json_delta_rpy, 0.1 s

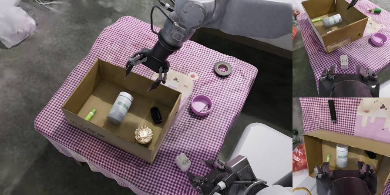R 565 57 132, 31 40 -86, -90 -17 -41, 76. L 306 173 80, 58 -27 -77, -42 -91 0, 52. Camera 284 457 869, 27 -43 -86, -85 -53 0

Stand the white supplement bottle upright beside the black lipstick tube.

{"right": {"position": {"x": 4.6, "y": 8.1, "z": -12.4}, "rotation": {"roll": 0.4, "pitch": 0.2, "yaw": -0.3}}}
